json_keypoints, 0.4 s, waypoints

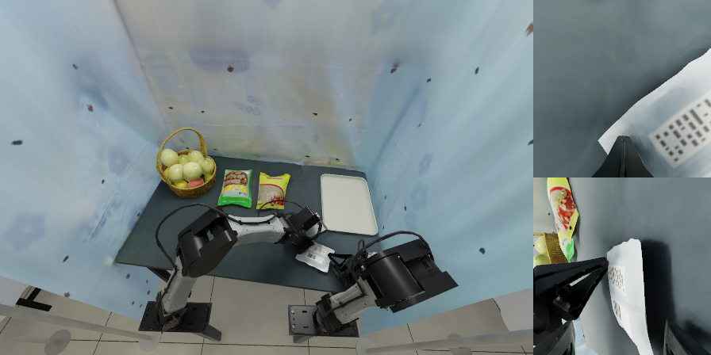R 168 -284 44, 68 60 -42, -32 -27 -91, 56. L 252 -199 18, 22 -42 -88, -89 -46 0, 0. Camera -99 -60 799, 65 2 -76, 2 -100 0
{"right": {"points": [86.0, -355.5, 94.3, 180.1, -273.6, 77.9, 155.6, -294.2, 9.3]}, "left": {"points": [225.2, -148.4, 123.7, 243.2, -203.5, 18.1, 261.0, -194.2, 18.2]}}

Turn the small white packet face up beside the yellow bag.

{"right": {"points": [106.0, -338.7, 79.7, 201.6, -257.3, 74.6, 182.1, -273.0, 4.4]}, "left": {"points": [224.8, -148.3, 121.7, 240.7, -200.5, 14.3, 258.4, -191.2, 14.3]}}
